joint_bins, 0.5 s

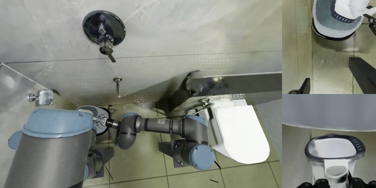R joints -13 -205 -51 90 84 174, 312 363 383, 31 92 24, -94 33 -6, 26. L joints -6 -75 -161 -34 90 83, 155 494 599, 0 0 -100, 1 -100 0, 87. Camera 121 26 1457, 34 -9 -94, -9 -99 6

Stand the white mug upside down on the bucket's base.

126 119 146 120 131 133 0 128 128 128 128 128 128 254
